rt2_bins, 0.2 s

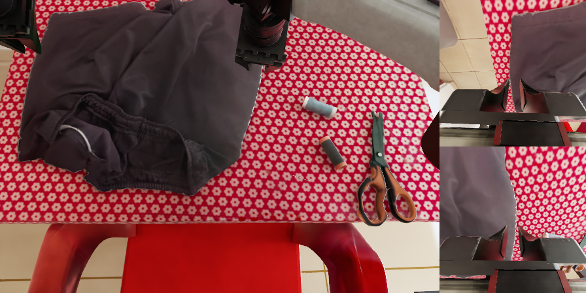R 432 -87 42, 43 -12 -89, -22 -97 3, 26. L 477 333 50, 35 -2 -94, -7 -100 0, 26. Camera 44 7 552, 40 -3 -92, -4 -100 2

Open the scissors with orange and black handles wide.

0 128 129 151 129 127 128 179 128 126 148 128 126 126 178
